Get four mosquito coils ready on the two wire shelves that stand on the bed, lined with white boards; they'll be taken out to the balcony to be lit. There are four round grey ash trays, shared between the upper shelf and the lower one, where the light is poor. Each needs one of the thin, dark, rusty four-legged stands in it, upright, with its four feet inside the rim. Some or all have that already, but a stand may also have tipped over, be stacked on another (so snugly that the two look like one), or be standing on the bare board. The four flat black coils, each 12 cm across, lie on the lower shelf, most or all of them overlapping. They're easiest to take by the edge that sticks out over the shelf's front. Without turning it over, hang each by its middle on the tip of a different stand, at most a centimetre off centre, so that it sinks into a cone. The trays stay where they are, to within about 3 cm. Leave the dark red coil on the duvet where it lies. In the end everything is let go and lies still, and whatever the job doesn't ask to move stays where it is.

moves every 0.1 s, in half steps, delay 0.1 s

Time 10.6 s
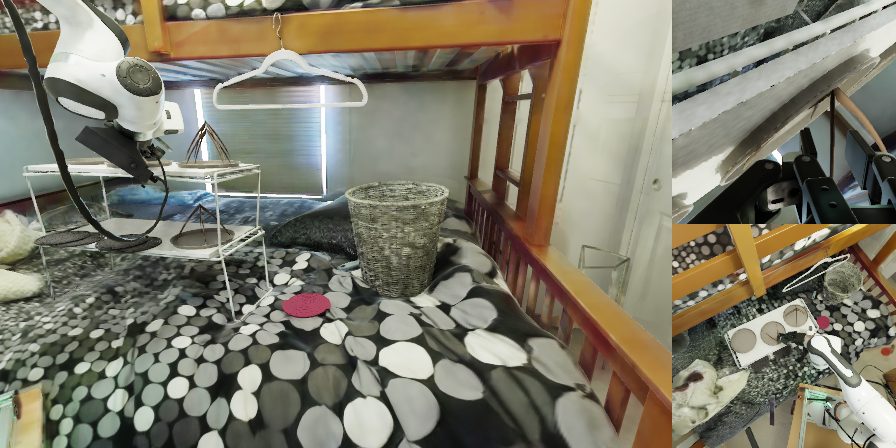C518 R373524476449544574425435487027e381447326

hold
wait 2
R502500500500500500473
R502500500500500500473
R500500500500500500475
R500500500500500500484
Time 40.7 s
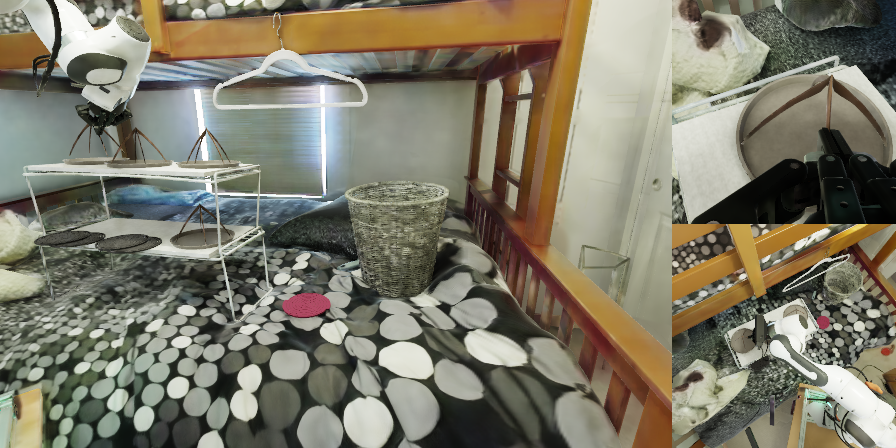C518 R337511499434560546561506579003e381456351

R479518532
R485520535
R489516533500500502497
R493516530
R496516526
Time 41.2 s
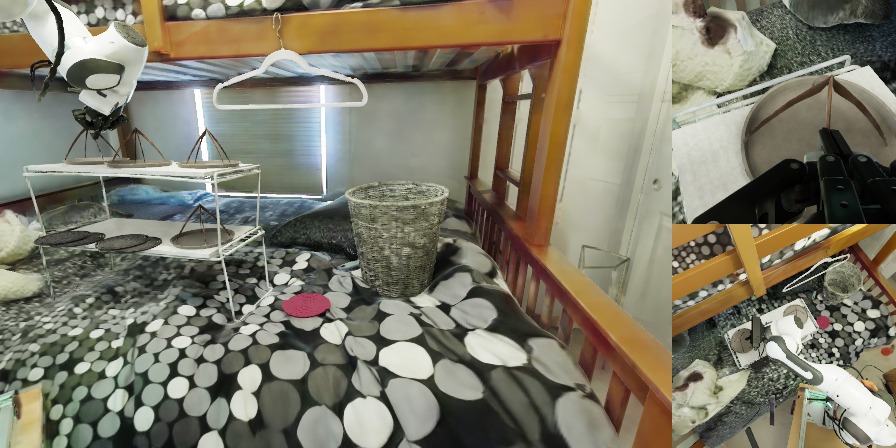C518 R334514500434561543560508580003e381457354

R496518522
R496518522
R496520520
R496520520
R496520520
R496520520
R496518520
R496516518
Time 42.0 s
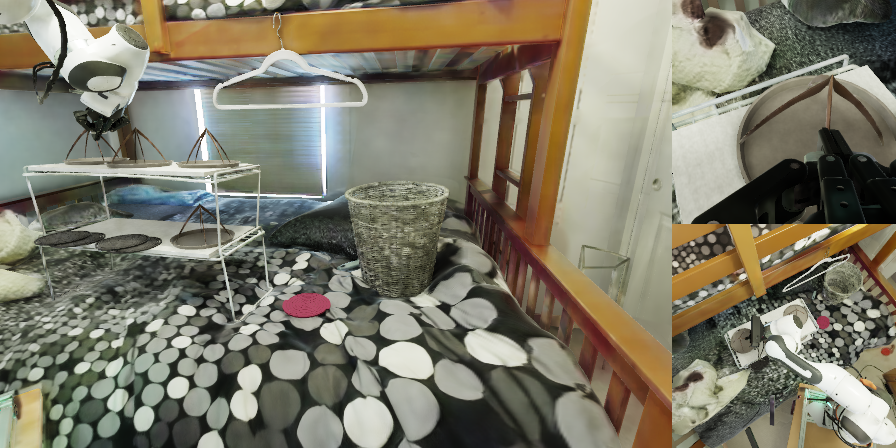C518 R334515501434561544560508579003e381458355

R497512514
R495508508
R498508502
R500504500
R502504496
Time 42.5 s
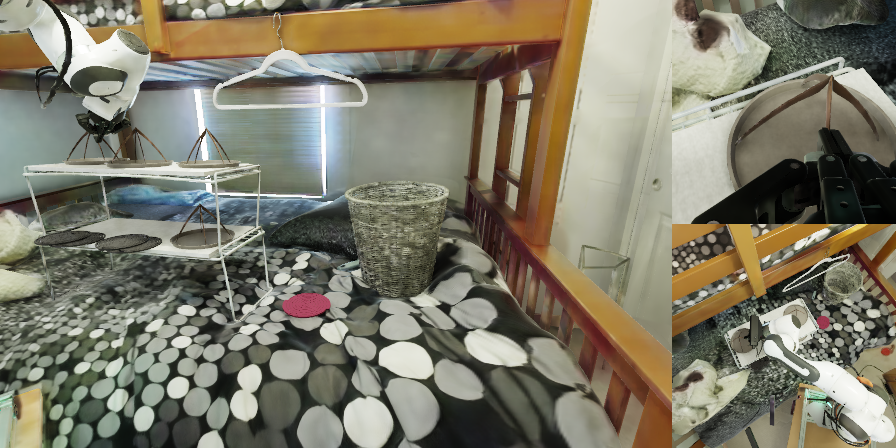C518 R333516504434560544561508579003e381459357

R502504496
R502504496500500498524
R502504496500500498524
R502504496500500498522
R504496496502500498513
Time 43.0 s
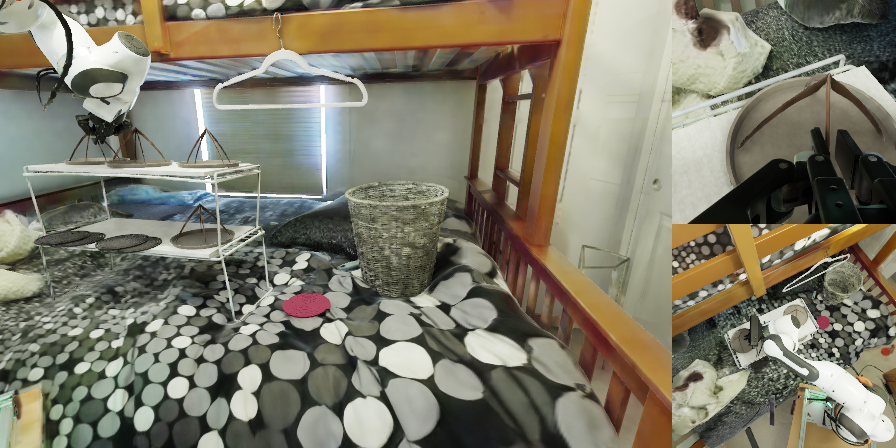C518 R333518504434561544561509579018e381460358

R504486494
R502482494
R503482492
R503486492
R503492492
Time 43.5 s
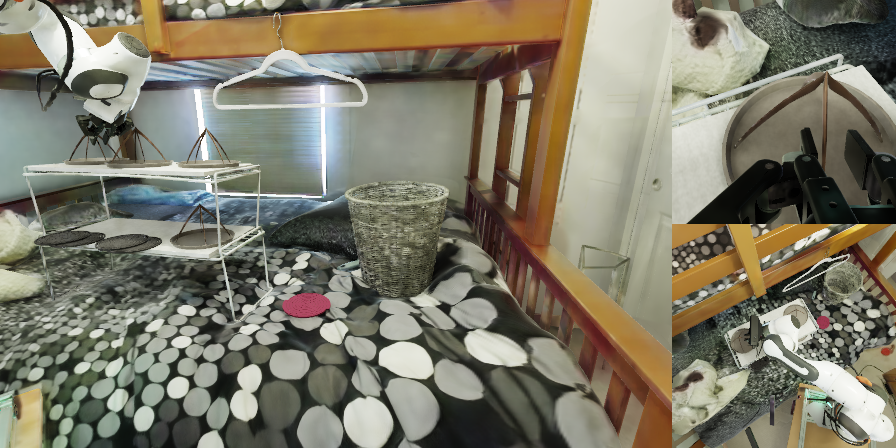C518 R333517504434560545561507579027e381460358

R503500492
R502506494
R502508494
R519490484
R536472475
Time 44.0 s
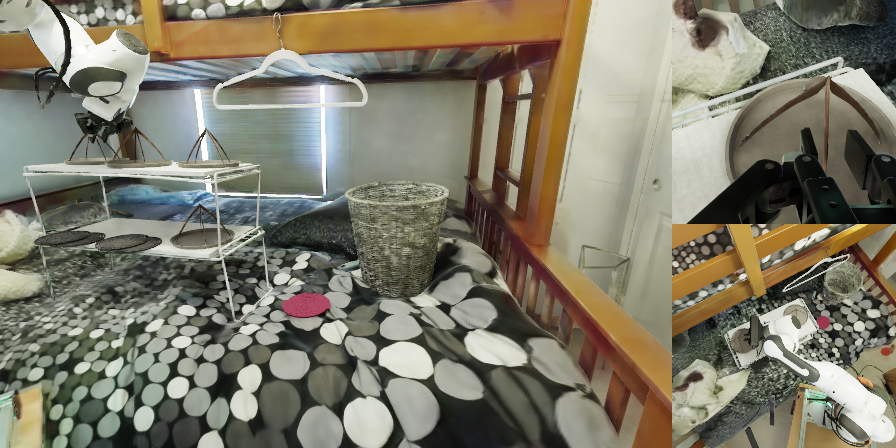C518 R333516503434561545561507579027e381459356

R544462458496502506500
R543458443493502509500
R525470424488508521500
R506482410483514533500
R490496399479518540500
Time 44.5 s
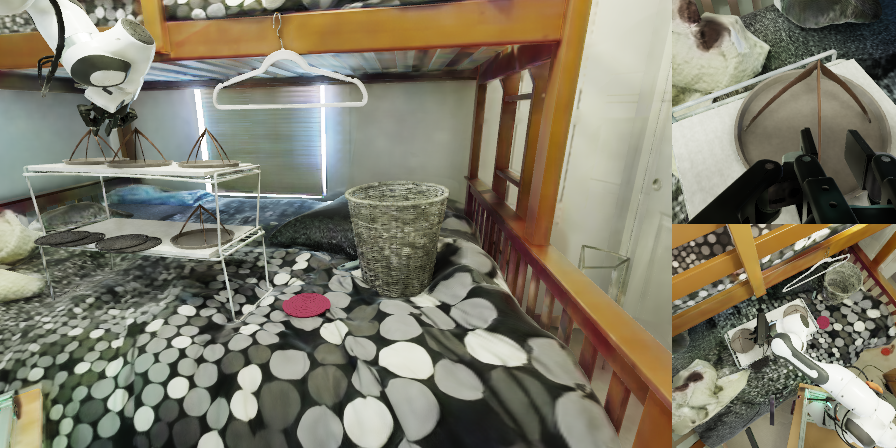C518 R340511496432558546563514576027e381455348

R485506392478520542500
R483506388478522544500
R483504388478524544500
R485504390478524544500
R487506395478524546500
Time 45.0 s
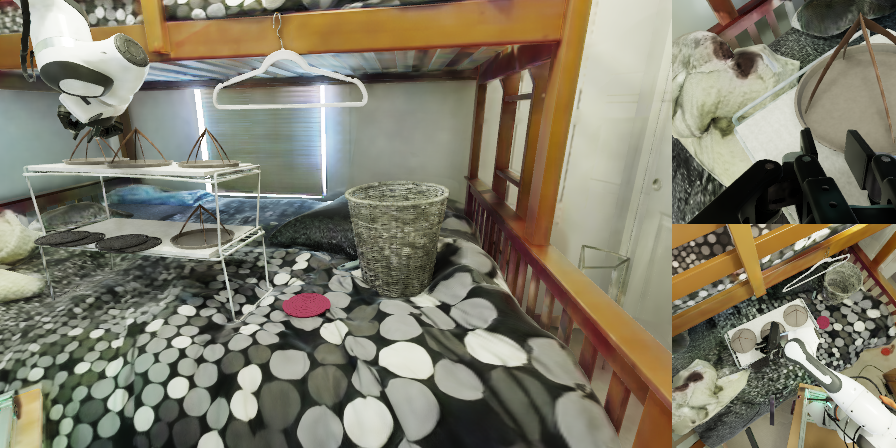C518 R336514478426546549566541563027e379449334

R490512405478524546511
R491520415478524546511
R494526425478524548515
R496528433478524548507
R495528439480524548513
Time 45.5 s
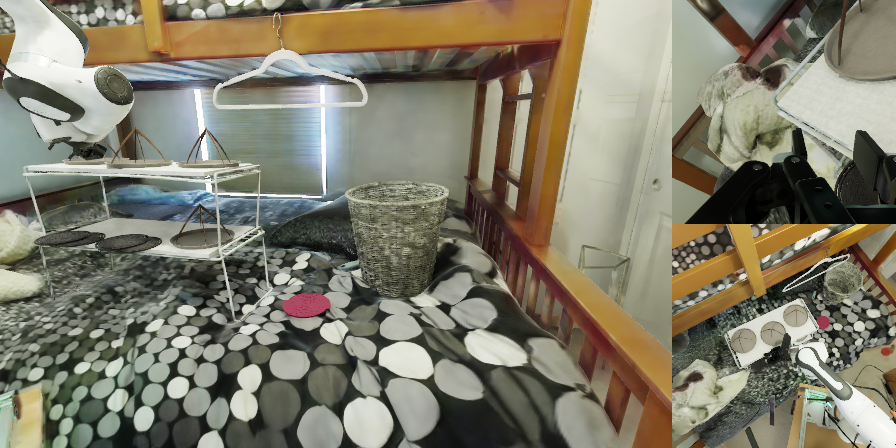C518 R334521464423534554561564547041e377447323

R495526441480524548507
R495526445482524549513
R494528449482526547507
R495536459482526547511
R495544467482524547505
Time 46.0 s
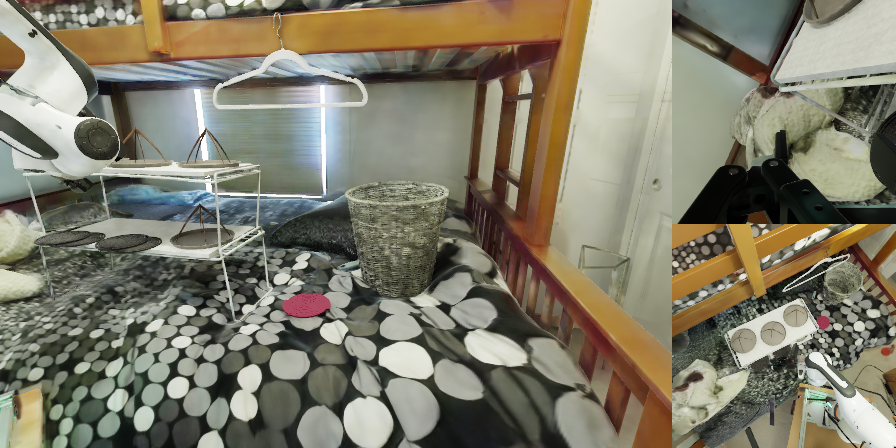C518 R334531454425522562546585526059e376447319

R498552478482524547510
R501560488484526547505
R500566496484524545510
R500566502486522541505
R501554510489518533505
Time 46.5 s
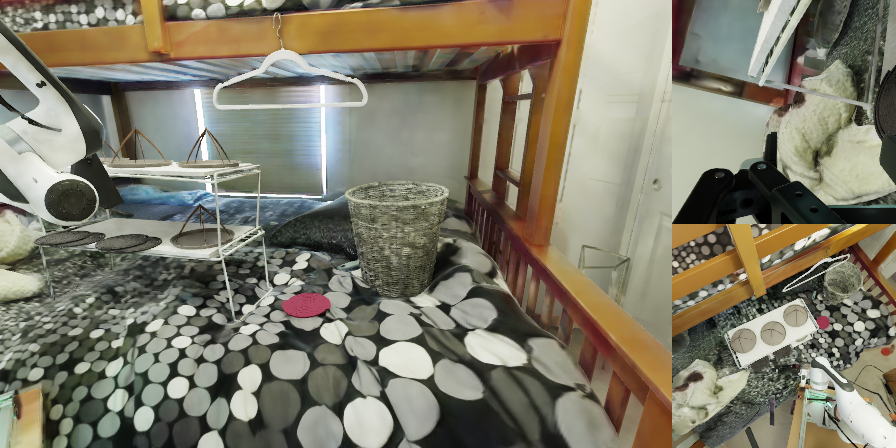C518 R334544446431511571524597508073e376447322

R501544514491516529505
R500532518494514524506
R500524518496514520500
R500518518496512518500
R498514518499510514500
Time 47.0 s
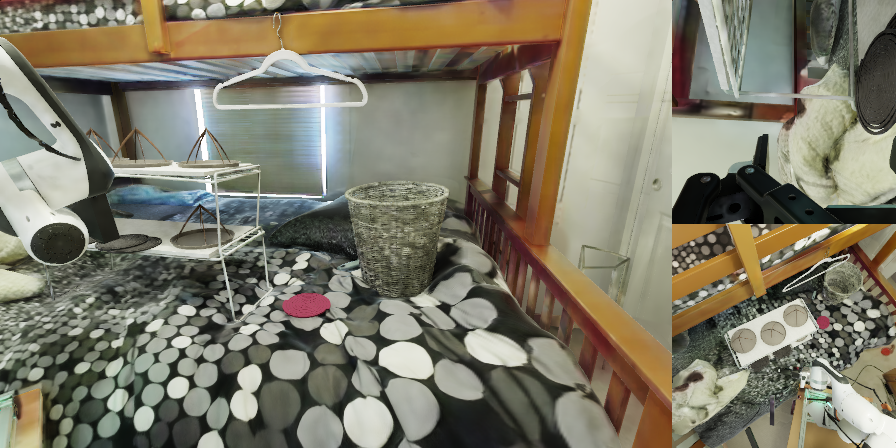C518 R334554445436507576508600498081e378448331

R498508518501508512500
R498506518501508510500
R498506518501508510500
R499508516499508512500
R497506516501506510500
